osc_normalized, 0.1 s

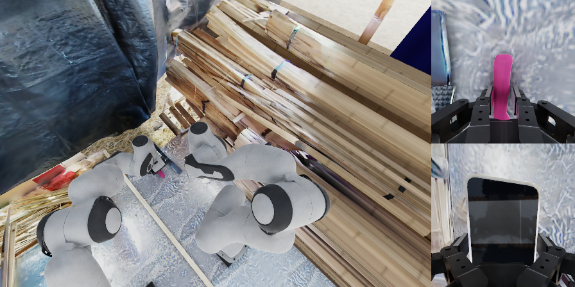R 285 -359 159, 2 6 -100, 3 100 6, 82. L 482 -198 27, 0 0 -100, -2 100 0, 24. Camera -104 -105 1156, 37 -35 -86, -69 -72 0

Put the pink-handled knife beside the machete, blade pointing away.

[0.013, 0.008, -0.136, -0.006, -0.003, 0.014, 0.02, 0.000, 0.000, 0.000, 0.004, -0.003, 0.006, -0.03]
